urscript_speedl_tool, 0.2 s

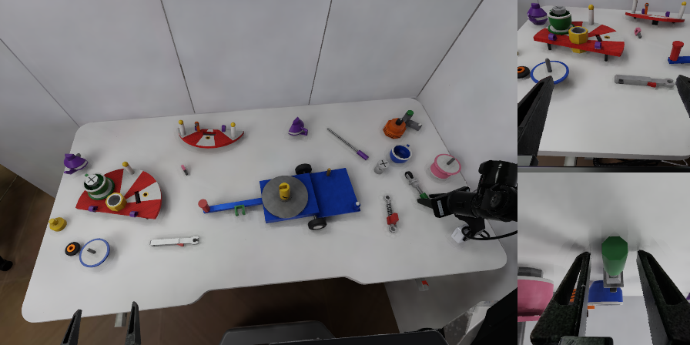R 470 674 314, -20 84 50, -94 -1 -35, 34. L -277 548 19, -12 7 99, 99 -5 12, 95. Camera 688, 0 86 51, 100 0 0

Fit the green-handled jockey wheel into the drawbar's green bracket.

speedl(in_tool([0.001, 0.001, -0.003, 0.00, -0.02, 0.02]), a=5) # right
rq_move(174) # right
speedl(in_tool([0.000, 0.000, 0.000, 0.00, 0.00, 0.00]), a=5) # left
rq_move(0) # left
